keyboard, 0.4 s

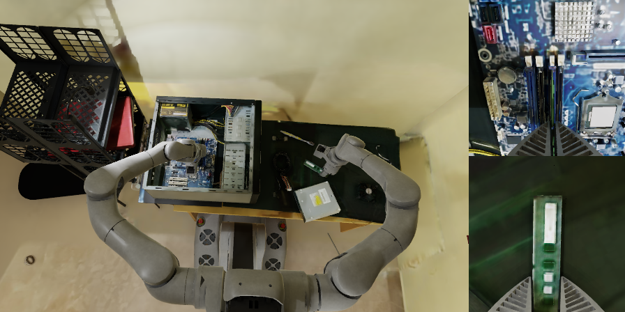R 455 1359 430, 0 100 1, 52 0 85, 28. L -149 1320 513, 5 93 36, -100 2 7, 2. Camera 1377, 1 94 35, 100 -2 0

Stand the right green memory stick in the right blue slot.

R> x6 L> f1 x2
